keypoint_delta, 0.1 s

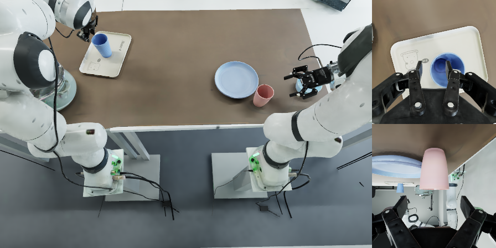R 450 805 532, -90 42 -9, 10 1 -100, 88. L -475 771 805, -31 93 21, 40 -7 92, 45. Camera 930, 0 92 40, 100 0 0

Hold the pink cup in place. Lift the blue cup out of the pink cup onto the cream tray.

R500500500499500504501500495 L506489496502504492504502501
